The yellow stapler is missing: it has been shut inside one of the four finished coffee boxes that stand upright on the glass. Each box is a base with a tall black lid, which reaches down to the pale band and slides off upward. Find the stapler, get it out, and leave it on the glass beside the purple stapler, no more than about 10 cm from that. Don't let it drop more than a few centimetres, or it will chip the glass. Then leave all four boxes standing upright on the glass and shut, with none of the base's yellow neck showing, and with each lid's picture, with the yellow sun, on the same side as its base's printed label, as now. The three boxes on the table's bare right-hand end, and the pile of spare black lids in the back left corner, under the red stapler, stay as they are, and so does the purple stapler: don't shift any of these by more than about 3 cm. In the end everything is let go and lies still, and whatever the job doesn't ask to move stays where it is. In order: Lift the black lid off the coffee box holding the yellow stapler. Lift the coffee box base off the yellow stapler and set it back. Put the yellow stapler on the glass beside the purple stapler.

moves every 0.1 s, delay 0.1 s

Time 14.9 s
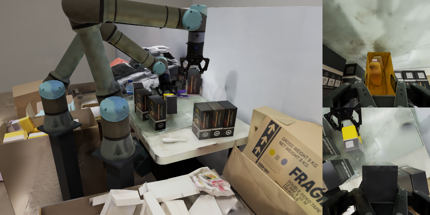C523 R538574519500600500600500498059 L510619558517553417598500519054

L498501509484500497490
L498501507484499497490
L499500506484499497490
L500498498490500499490
L502496493497500500490
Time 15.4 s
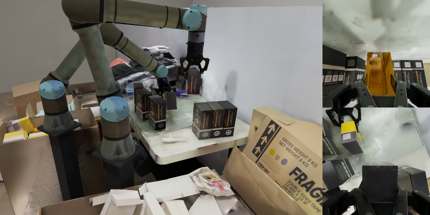C523 R538574519500600500600500498059 L510618561519531407598500520054

L502495487
L502494485
L502494485501500500490
L502494485
L502494487502500500490
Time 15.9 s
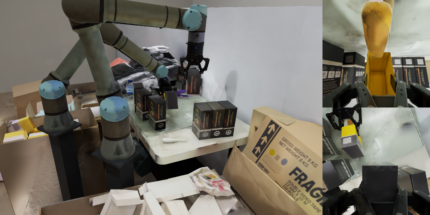C523 R538574519500600500600500498059 L511616555519533407598500520054

L502495488
L501497493
L500499496
hold
hold
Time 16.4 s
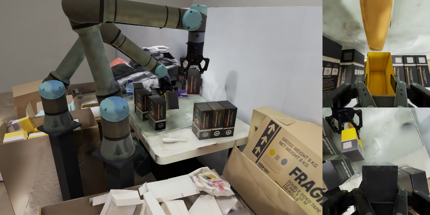C523 R538574519500600500600500498059 L512614552519534408598500520054

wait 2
L499499500505500502490
L500497500510500503490
L500492500522498507490
L501489500529496509490
L503486500533490514490
L505487501532485517490
